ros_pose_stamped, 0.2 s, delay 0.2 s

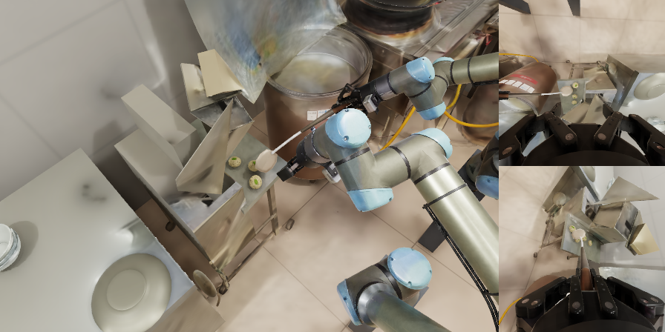R 491 14 974, 65 39 -66, 66 14 74, 25. L 374 367 1122, 49 1 -87, -1 100 0, 88. Camera 3 750 1899, 48 -31 -82, -68 -73 -12
right_pose: {position: {x: 0.4909, y: 0.0137, z: 0.9745}, orientation: {x: 0.534, y: 0.737, z: 0.381, w: 0.163}}
right_gripper: {position: 0.0245}
left_pose: {position: {x: 0.3736, y: 0.3665, z: 1.1221}, orientation: {x: -0.006, y: 0.967, z: 0.001, w: 0.255}}
left_gripper: {position: 0.0876}

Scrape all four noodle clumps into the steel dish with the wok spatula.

right_pose: {position: {x: 0.4834, y: -0.0200, z: 1.0074}, orientation: {x: 0.381, y: 0.820, z: 0.374, w: 0.206}}
right_gripper: {position: 0.0004}
